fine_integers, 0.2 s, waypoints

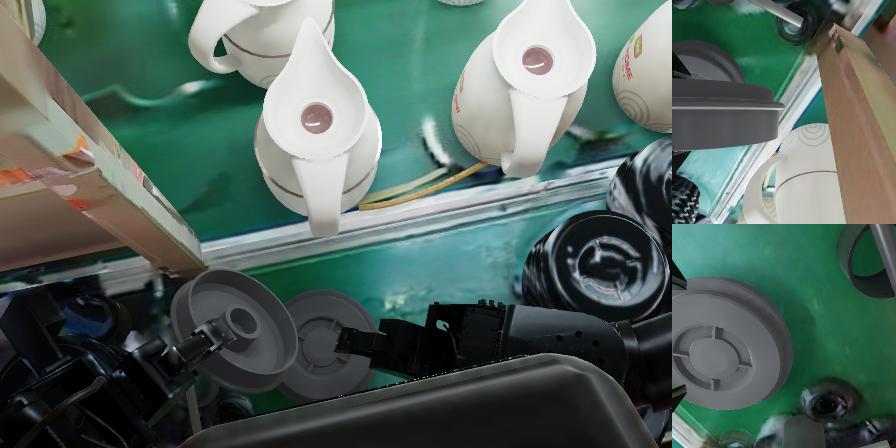R 198 -38 88, 20 46 -87, 40 77 50, 64. L 226 128 204, 34 -52 -79, 38 -69 62, 42. Camera 149 9 938, 24 -5 -97, -20 -98 0
19827,-3774,8779,6828,28699,7775,6371,22580,12763,20420,24106,6457,2738,4198

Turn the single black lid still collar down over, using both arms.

19656,-3494,8581,6610,28576,7931,6306,22673,13049,20548,24041,6764,2561,0
